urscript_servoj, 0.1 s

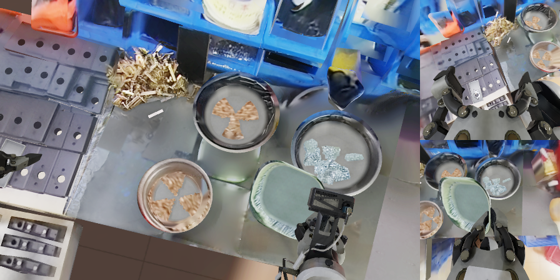R joints -99 -75 62 -137 -103 30 70, 359 -149 180, 76 -2 -65, -1 -100 1, 3. L joints 101 -68 -136 -112 34 -49 -66, 360 451 222, 75 -30 -59, -39 -92 -2, 121. Camera 191 26 1021, 30 7 -95, 24 -97 0
servoj([-1.7214, -1.3081, 1.0790, -2.3970, -1.7980, 0.5298, 1.2194]) # right
rq_move(248) # right
servoj([1.7641, -1.1795, -2.3655, -1.9613, 0.5895, -0.8526, -1.1510]) # left
rq_move(0) # left

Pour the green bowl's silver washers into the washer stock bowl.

servoj([-1.7426, -1.3697, 1.0999, -2.3971, -1.7521, 0.5732, 1.2944]) # right
rq_move(255) # right
